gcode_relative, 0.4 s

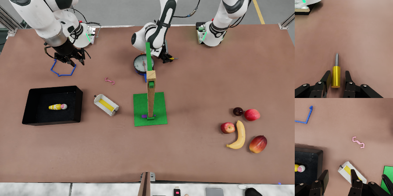R 404 -349 316, 0 0 -100, -20 98 0, 46. L 168 191 16, -7 74 -67, 100 7 -2, 31. Camera 819 26 939, -33 -2 -94, 0 100 -2

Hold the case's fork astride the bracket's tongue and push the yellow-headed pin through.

T1 G91 G1 X0.0 Y0.0 Z0.0 A0.0 B0.0 C0.0 S46.3
T2 G91 G1 X-0.7 Y0.2 Z0.0 A0.0 B0.0 C0.0 S30.1
